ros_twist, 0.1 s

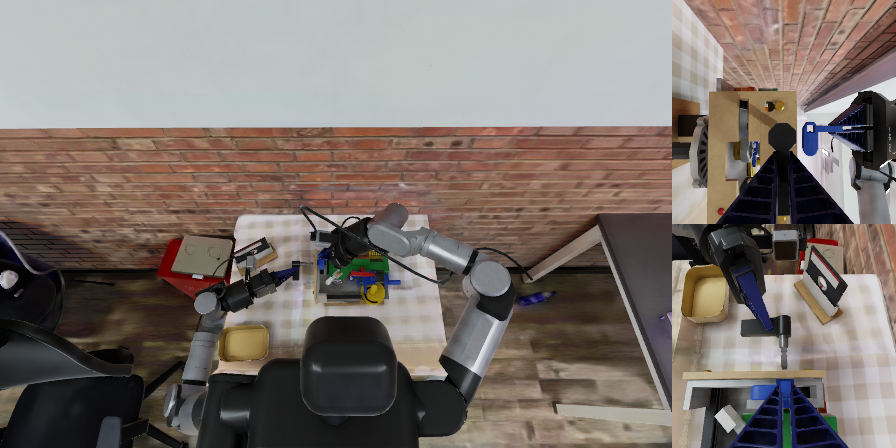R 409 39 307, 0 68 -74, 100 2 2, 8. L 388 126 237, 49 -87 0, 1 1 100, 10. Camera 25 -4 1296, 45 0 -89, -1 -100 0

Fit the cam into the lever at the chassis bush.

right_twist: {linear: {x: 0.001, y: -0.003, z: -0.018}, angular: {x: 0.00, y: 0.00, z: 0.00}}
right_gripper: {position: 0.000}
left_twist: {linear: {x: 0.000, y: 0.000, z: 0.000}, angular: {x: 0.00, y: 0.00, z: 0.00}}
left_gripper: {position: 0.003}
